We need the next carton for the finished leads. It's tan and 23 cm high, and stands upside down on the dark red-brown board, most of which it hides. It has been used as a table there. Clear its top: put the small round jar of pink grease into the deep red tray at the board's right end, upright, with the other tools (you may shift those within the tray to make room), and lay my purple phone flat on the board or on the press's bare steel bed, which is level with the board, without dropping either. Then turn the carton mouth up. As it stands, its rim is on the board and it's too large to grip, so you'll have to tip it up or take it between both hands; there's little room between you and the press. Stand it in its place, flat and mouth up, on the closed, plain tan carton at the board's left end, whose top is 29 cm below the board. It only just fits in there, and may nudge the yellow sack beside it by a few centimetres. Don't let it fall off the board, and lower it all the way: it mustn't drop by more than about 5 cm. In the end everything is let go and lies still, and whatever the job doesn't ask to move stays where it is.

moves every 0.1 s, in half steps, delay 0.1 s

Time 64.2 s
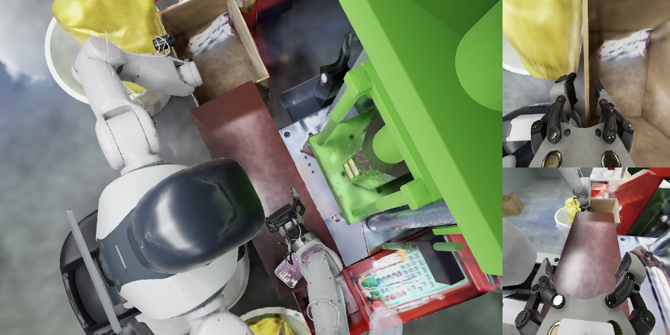C581 R514863284448526581584499554120e547796171 L435923411480583552591497540031e400806364

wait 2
L499474497
L500448500
L500416506502502501524
L498402504502502501524
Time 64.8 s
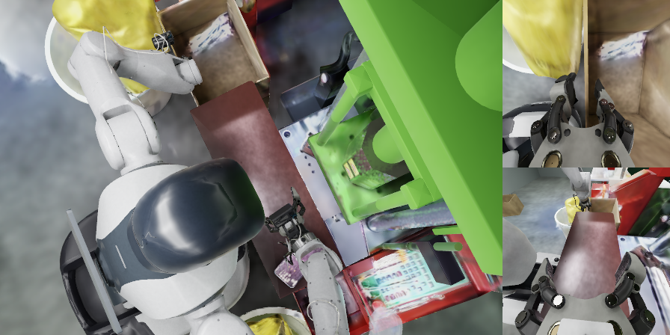C581 R514863284448526581584499554120e547796171 L434915410479584551591497541039e400798367

L499394502502502501540
L499394502502502501533
L499436502501504503522
L498478504501504503506
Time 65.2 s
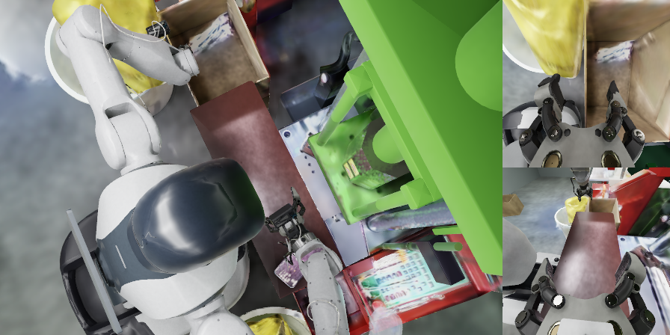C581 R514863284448526581584499554120e547796171 L435896411480583552591497541084e401781373

L496500498
hold
hold
hold
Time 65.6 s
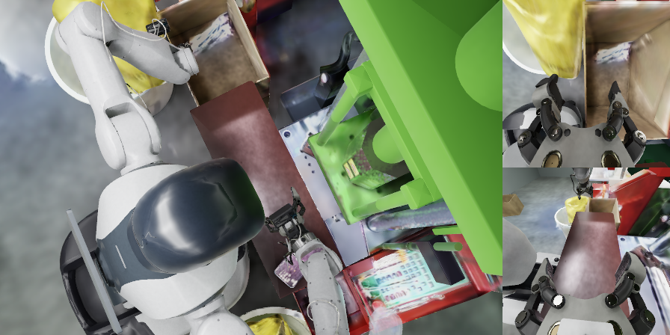C581 R514863284448526581584499554120e547796171 L435896411480583552591497541084e402778373

hold
hold
hold
hold
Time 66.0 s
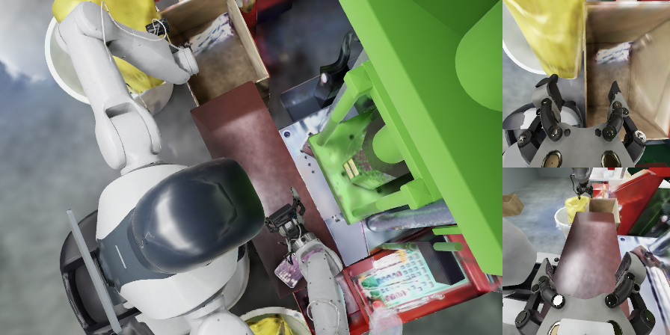C581 R514863284448526581584499554120e547796171 L434896411480583552591497540084e402778373

hold
hold
hold
hold
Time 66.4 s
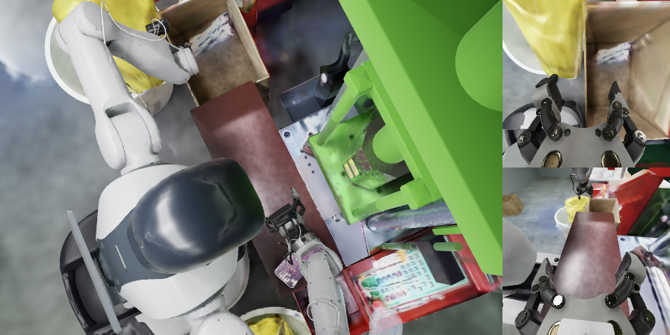C581 R514863284448526581584499554120e547796171 L434896411480583552591497540084e402778373

hold
hold
hold
hold
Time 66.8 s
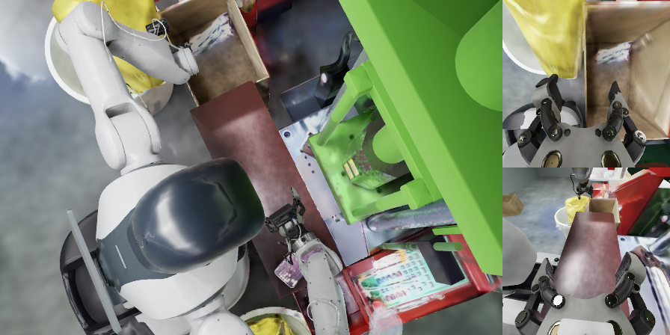C581 R514863284448526581584499554120e547796171 L434896411480583552591497540084e402778373

done
